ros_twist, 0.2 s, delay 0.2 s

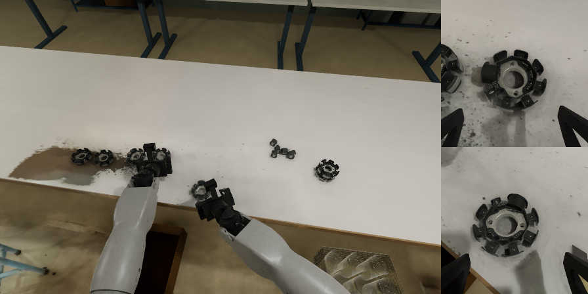R 507 105 50, 69 37 -62, 46 -89 -1, 89. L 665 334 54, 79 7 -61, 10 -100 1, 89. Base. Head 0 53. Camera 158 58 836, 60 1 -80, 1 -100 -1

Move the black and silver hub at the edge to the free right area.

right_twist: {linear: {x: 0.035, y: 0.063, z: -0.083}, angular: {x: -0.01, y: 0.03, z: 0.01}}
right_gripper: {position: 0.089}
left_twist: {linear: {x: 0.000, y: 0.000, z: 0.000}, angular: {x: 0.00, y: 0.00, z: 0.00}}
left_gripper: {position: 0.090}
cmd_vel: {linear: {x: 0.000, y: 0.000}, angular: {z: 0.00}}
head: {pan: 0.00, tilt: 0.00}
